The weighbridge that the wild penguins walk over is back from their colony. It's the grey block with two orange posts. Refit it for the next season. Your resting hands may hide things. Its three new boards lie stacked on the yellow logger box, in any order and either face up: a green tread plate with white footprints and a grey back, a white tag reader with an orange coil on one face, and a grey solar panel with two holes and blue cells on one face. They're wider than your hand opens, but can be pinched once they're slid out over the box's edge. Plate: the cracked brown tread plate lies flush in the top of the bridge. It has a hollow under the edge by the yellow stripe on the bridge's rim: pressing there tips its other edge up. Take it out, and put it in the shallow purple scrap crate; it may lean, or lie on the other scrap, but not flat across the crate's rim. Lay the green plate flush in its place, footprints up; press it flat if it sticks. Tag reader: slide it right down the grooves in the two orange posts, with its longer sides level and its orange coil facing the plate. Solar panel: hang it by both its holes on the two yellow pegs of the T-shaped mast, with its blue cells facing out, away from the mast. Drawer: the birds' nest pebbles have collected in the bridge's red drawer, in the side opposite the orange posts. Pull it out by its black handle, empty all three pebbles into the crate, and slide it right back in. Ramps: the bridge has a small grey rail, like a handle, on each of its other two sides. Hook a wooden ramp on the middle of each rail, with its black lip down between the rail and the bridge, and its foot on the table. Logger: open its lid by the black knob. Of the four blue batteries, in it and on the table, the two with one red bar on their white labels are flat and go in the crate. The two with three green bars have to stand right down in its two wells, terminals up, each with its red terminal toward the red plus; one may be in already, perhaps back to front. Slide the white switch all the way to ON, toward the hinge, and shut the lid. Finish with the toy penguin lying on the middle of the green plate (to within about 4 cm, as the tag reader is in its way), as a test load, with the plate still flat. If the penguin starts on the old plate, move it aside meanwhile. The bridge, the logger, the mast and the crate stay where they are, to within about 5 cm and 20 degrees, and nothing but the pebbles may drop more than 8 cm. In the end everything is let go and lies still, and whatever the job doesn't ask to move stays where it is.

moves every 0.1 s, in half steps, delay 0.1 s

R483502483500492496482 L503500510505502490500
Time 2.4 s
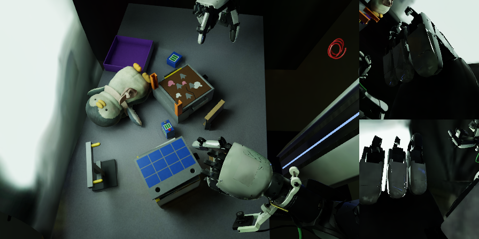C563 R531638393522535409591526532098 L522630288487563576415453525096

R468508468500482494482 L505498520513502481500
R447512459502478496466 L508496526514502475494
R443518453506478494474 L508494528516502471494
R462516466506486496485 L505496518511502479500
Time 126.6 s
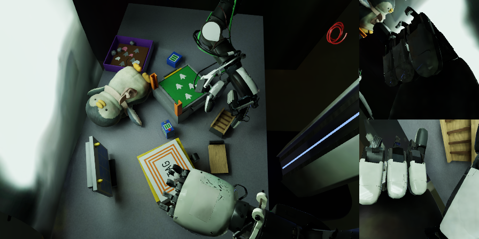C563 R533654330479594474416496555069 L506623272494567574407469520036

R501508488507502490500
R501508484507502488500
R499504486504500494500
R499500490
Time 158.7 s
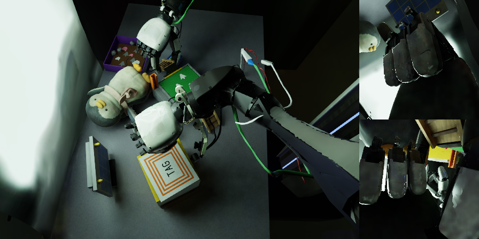C563 R490652378543572445578501562048 L484638309462575554417498444049

L493506486487500491500
L493506488490500493500
L496504494496500494500
L498502494496500494500
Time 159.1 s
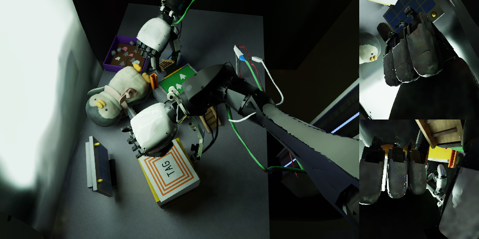C563 R490652378543572445578501562048 L483640306467582547417499445049

L497502490492500493500
L495504490490500493500
L496504494492500495500
L498502498
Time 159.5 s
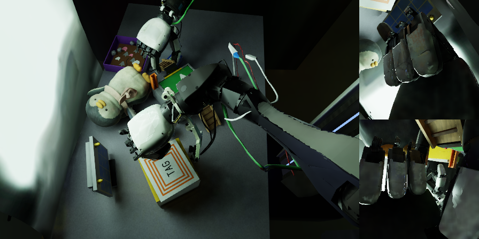C563 R490652378543572445578501562048 L483640304471586542417499445049

hold
hold
hold
R500504500
R500510500500502502490
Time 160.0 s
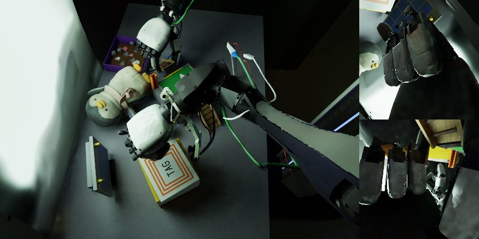C563 R490652378543572445578502562048 L483641304472587542417500445049

R500512500
R502512500500504500490
R502514498
R502514498
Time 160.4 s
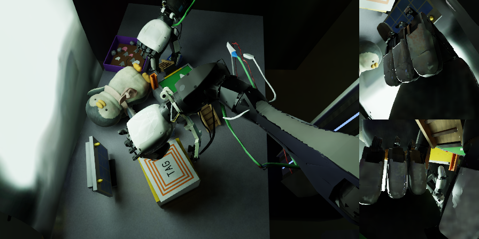C563 R489654378541573444579502561048 L483641304472587542417500445049

R502512496
R500512496
R500514498
R502514498
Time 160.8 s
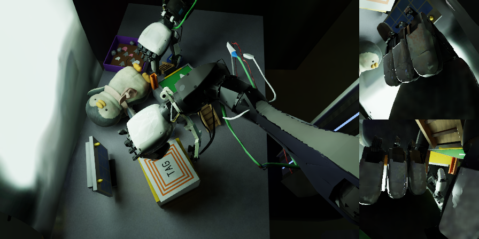C563 R489657378540573444580502561048 L483641304472587542417500445049

R502508498
hold
hold
hold
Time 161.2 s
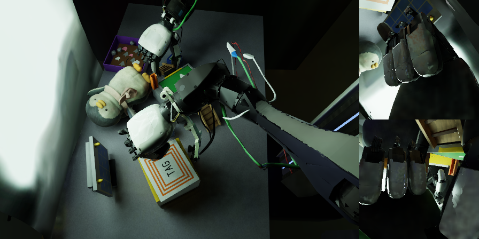C563 R489657378540572444580502560048 L483641304472587542417500445049

R502502498500500500521
R502502498500500500521
R502502500500500500516
R500500500500500500510
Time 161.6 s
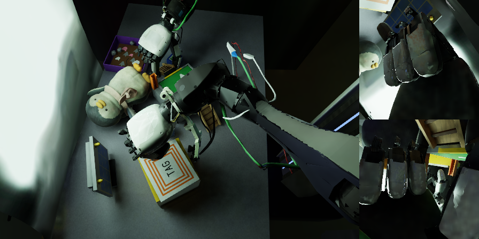C563 R490658378540572444579502561054 L483641304472587542417500445049

R500498500500500500507
R498498500500500500505
hold
hold
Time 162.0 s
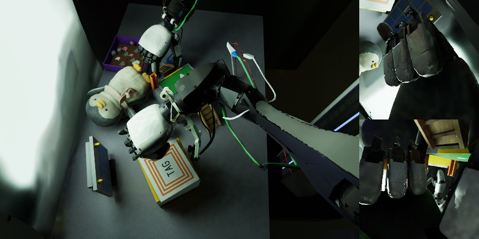C563 R490658378541572444579502561058 L483641304472587542417500445049

hold
R498482504
R495464508
R491454511
R487452519
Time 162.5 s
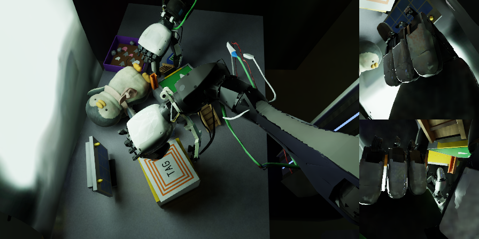C563 R490655377542571444579501561058 L483641304472587542417500445049

R491470517
R497488508
hold
hold
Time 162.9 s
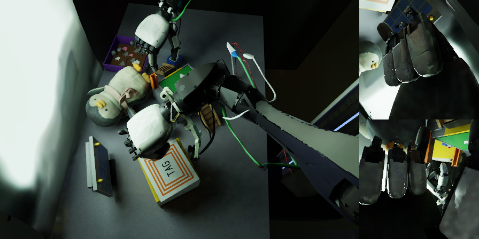C563 R488650379541572444579502561058 L483641304472587542417500445049

hold
hold
L500514500
L500526498
L504530494
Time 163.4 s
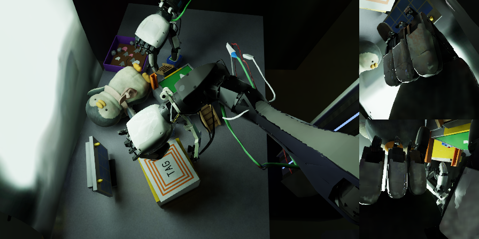C563 R489650379541572444579502561058 L483642304472586542417499444049

L507528492
L511516481
L516506471
L518500463
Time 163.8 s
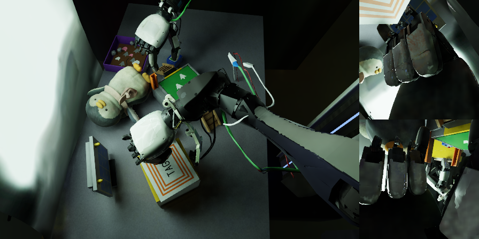C563 R489650379541572444579502561058 L484646302472586542416500445049

L521502455
L521502453
L519502457
L514502467
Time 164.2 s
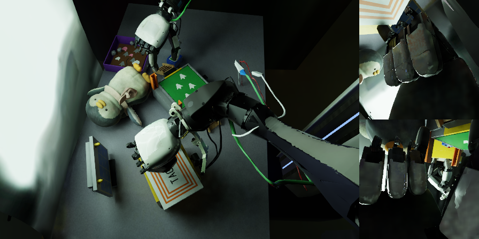C563 R489650379541572444579502561058 L487645297472586543416499446049

L509504479
L505504490
L506504494
L500488500
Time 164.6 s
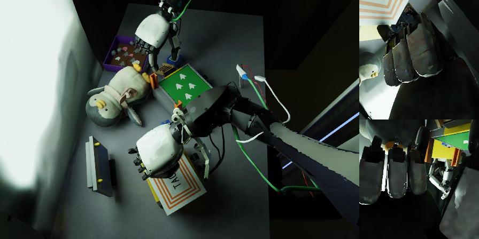C563 R489650379541572444579502561058 L488646294472586542416499445049

L495474508
L496466504514496503500
L502466494527494508500
L511474477533490510500
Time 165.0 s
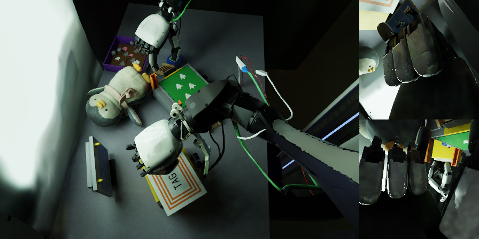C563 R489650379541572444579502561058 L488641296470583547417502445049

L512478465535488510500
L514482463535490508500
L516484463535490508500
L518486461534488506500
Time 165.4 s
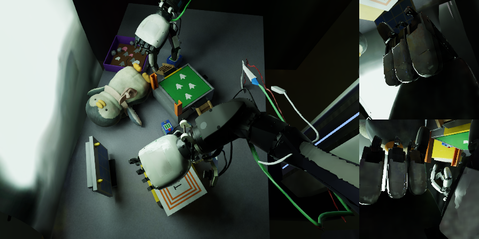C563 R489650379541572444579502561058 L489637293461566564421511440049

L517486459534486504500
L517486457534486502495
L519486455534486502495
L519488455534484500500
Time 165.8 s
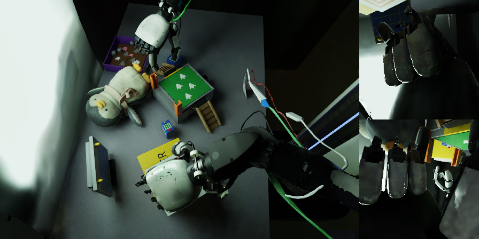C563 R489650379541572444579502561058 L492634287452546575426525438047

L519488453532484498500
L519488453534484498500
L521488451534482496500
L521490449530482494500
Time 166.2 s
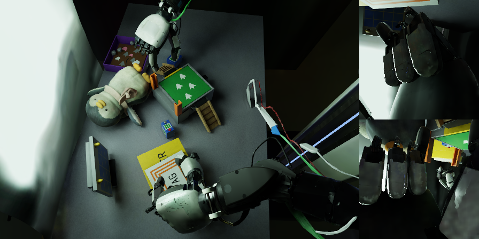C563 R489650379541572444579502561058 L495632280444526579434542438045

L519490447530482494500
L519492447529482490500
L519494447527482488500
L517494449529478486495
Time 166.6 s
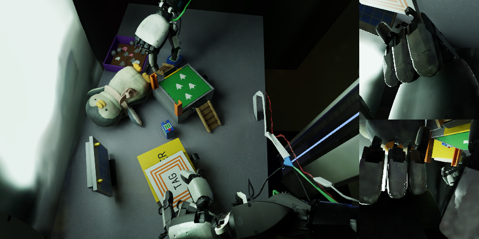C563 R489650379541572444579502561058 L499631272434511575445560442045

L519500451527480484495
L517502453527480482500
L517508455525484480500
L516516461527484476500
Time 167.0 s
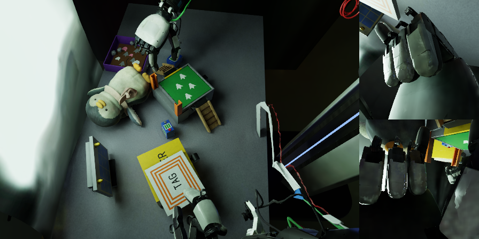C563 R489650379541572444579502561058 L503632263425505566461577450042

L516524467526488474500
L523542485522502469500
L522550493524506468500
L520550503526510472500
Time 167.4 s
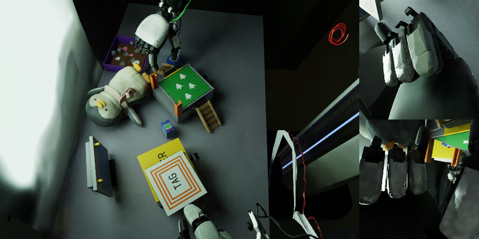C563 R489650379541572444579502561058 L505635257420506560480591464042

L514546507529508476500
L509530509521504485500
L505524510519506489500
L503520512519508489500
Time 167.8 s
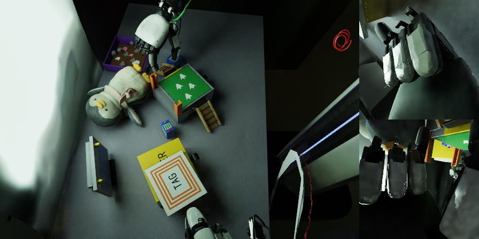C563 R489650379541572444579502561058 L507642258424506565491598480042

L501520510517506491500
L505520512515506491500
L507518512513506491500
L505514512514506493500
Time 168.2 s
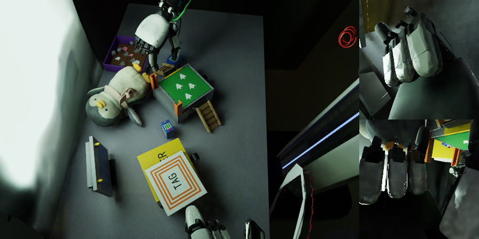C563 R489650379541572444579502561058 L507645260427503568496600491042

L503514512514506495500
L502512508512504495500
L502508504506502498500
L502504502
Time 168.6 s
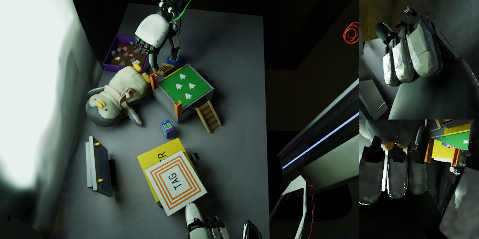C563 R489650379541572444579502561058 L507647262430500571499600499042

hold
hold
L491500515500500498494
L482500529500500498494
L478498537500502502491
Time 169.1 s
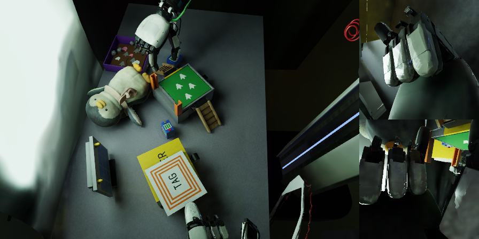C563 R489650379541572444579502561058 L506647263429500571500600500039

L482500535500502502493
L491500523500502500495
L497500512
L500502506498502500471
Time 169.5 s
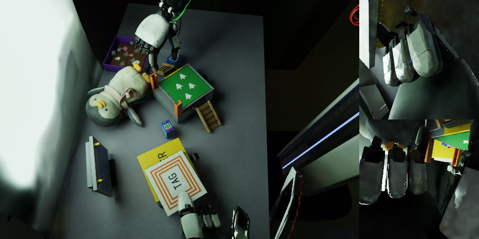C563 R489650379541572444579502561058 L503647269429500571499600500031

L500502504500500500471
L500500502500500500484
L500500500500500500495
L500500500500500500495
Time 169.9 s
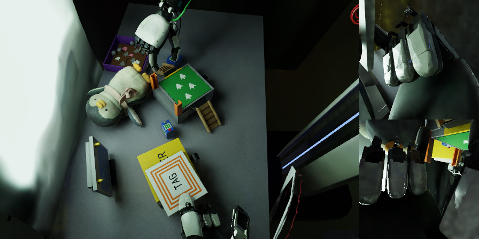C563 R489650379541572444579502561058 L503647269430500571499600499009

L502500502500500500495
L502480500
L500460500
L498444498
L496438494
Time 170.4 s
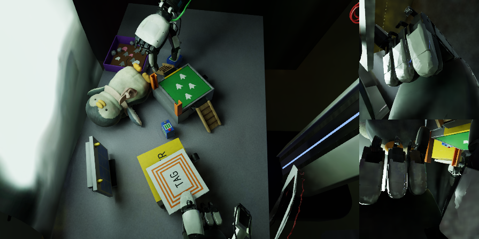C563 R489650379541572444579502561058 L503644270430501571501600499009

L498460494
L500482496
L500494498
hold
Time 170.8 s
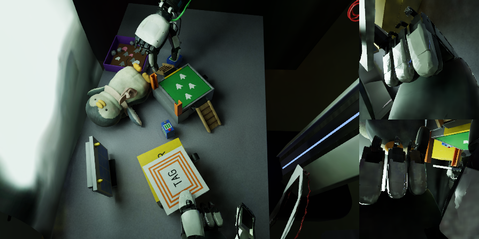C563 R489650379541572444579502561058 L503638269430500571499600499009

hold
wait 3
L500486526494506506495
L503474552491514511495
L506466568489520517495
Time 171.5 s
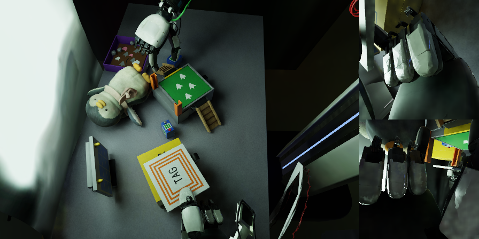C563 R489650379541572444579502561058 L503637272431501573498600497009

L506468568487522519495
L506474558487518519495
R498476498498500492500 L506478560487518521495
R496454496493500484500 L506480566485520521495
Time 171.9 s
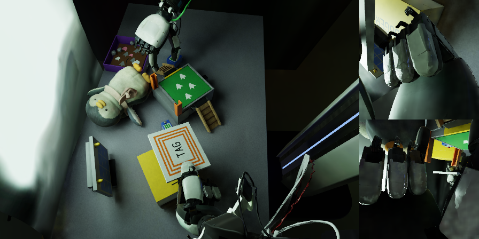C563 R489649379543571444579501561058 L504631285440500580487599490009

R488452499495498490500 L506482560489518519495
R488448501497500486492 L506486562489518519495
R492436497497502480492 L504488566485516521495
R489436491499500482500 L504488566487518521495
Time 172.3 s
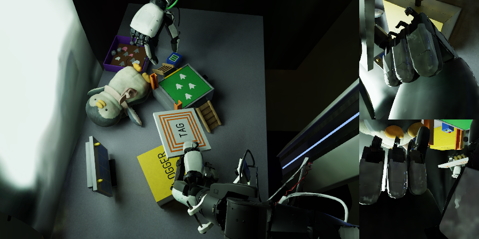C563 R489639379550562440580493559058 L504628296448500585474595484009

R491438487501504480492 L506490572485520521495
R493438482501506478493 L503490576483518521495
R493450484501504484500 L506492570487518519495
R495454478499506482494 L507492574487516521495
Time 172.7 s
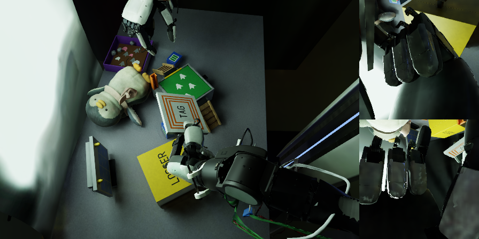C563 R488626377557552436581481556051 L504626308455503589460589477009

R498452470499512476495 L503492576484514525495
R496462474499508484500 L506492566487514521495
R498464466499508484494 L506494572485514523495
R504462460499514476494 L503494574484512527495
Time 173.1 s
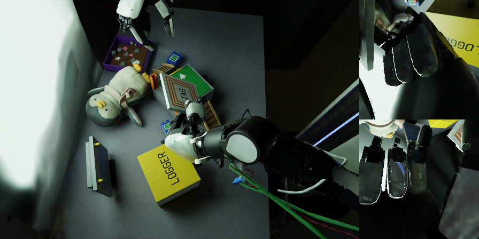C563 R488618372559542431581470550046 L504624320460505591447580472009

R502470466499508484500 L506492562487514521495
R504480462505504488500 L508492560491512519495
R506484460509508485500 L501494552491506519495
R505486458509504487500 L501494546489506519495
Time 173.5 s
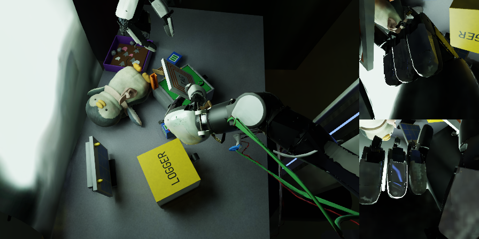C563 R489612366558534426580458543041 L503623330463507592435569468008

R508488461507502492500 L505494546493508516495
R505494476506500496500 L504496530497506510495
R503496482506500498500 L503498522498504506495
R503498482506502496500 L501498520498502506495
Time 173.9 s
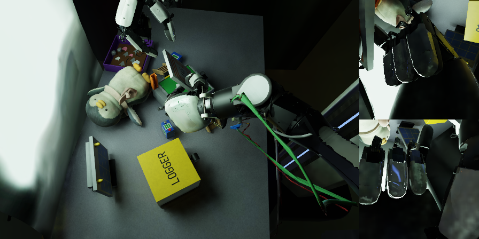C563 R490611359558534426578451539041 L503622336464508593428561467008

R503498482506500498500 L501498522497504508495
R505496480506500498500 L503498524498504508495
R505494478506500496500 L503496524498504508495
R505496480506500496500 L503498522496504506495
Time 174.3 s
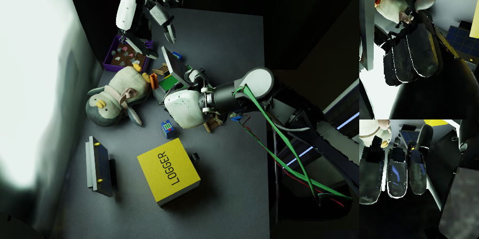C563 R491610357558535426577447535041 L503621338464507593425557466008

R505496480 L503498520498504506496
R501498490 L503498514
L503500510
L502500506
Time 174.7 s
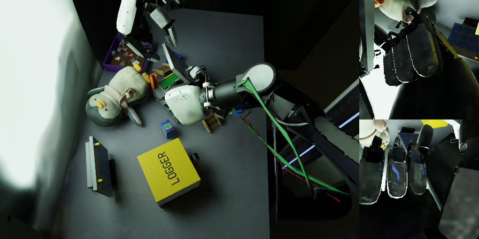C563 R491610355558535427576445534041 L503621340464507593423555466008

L502500506
L502500506
L502500506
L502500506
L502500504
hold
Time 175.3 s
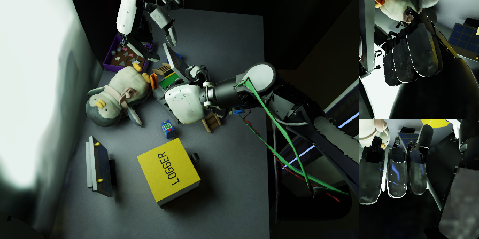C563 R491610355558535427576445534041 L503621341465507593423555467008

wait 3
R508512498502500500493
R514520495502498500493
R516524497500498500495
R510520501
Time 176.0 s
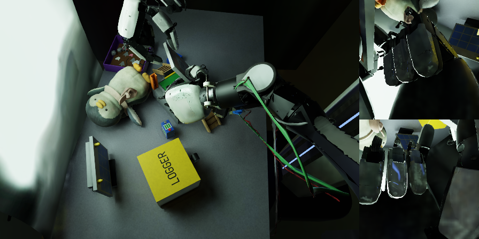C563 R493611352559536428576446535036 L503621341465507593423554467008

R506516508502500498493
R506514506500502498493
R510516501500500500495
R510516503
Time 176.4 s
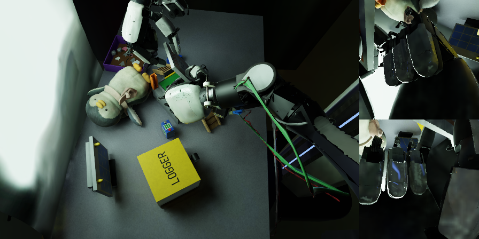C563 R495614352560536428576445535030 L503621341465507593423554467008

R508514505
R506512506
R504512506
R500508506500502500473
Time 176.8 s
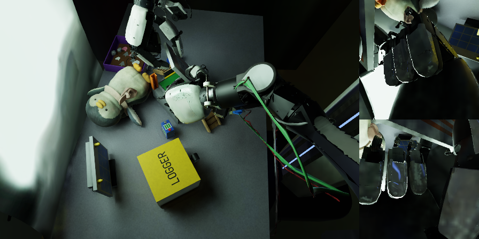C563 R496616352560536428576445536029 L503621341465507593423554467008

R500506506500502498473
R500504506500502498485
R498504506
R498504504
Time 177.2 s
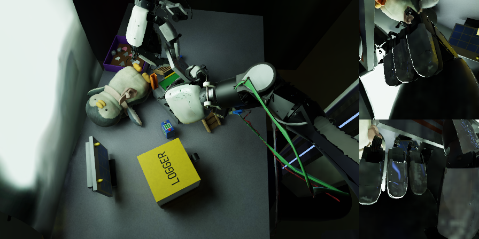C563 R497616352560535428576445536008 L503621341465507593423555467008

R500504504
R500504504
R500502504
R498502504
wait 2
L500500500500498500526
L500500500500498500526
L500500500500500500518
R502496496 L500500500500500500512
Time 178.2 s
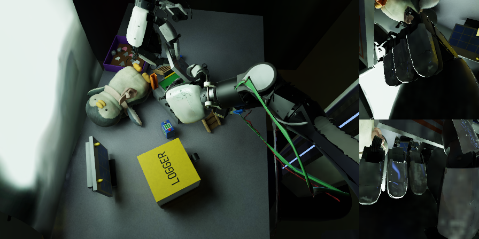C563 R497617353559536428576445535008 L503621341465507593423555467019

R502496494 L498500500500500500508
R502498496 L498500500500500500506
R502498496 L500500500500500500505
R502498496 L500500500500500500505
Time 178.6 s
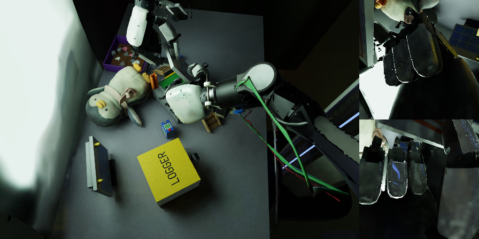C563 R497617353559536428576445535008 L503621341465507593423555467024

L500500500500500500505
L503494482
L508488463
R500496496499494510496 L509484447
R498494492499486518496 L508484441
R497492490498482526496 L510494459496506500505
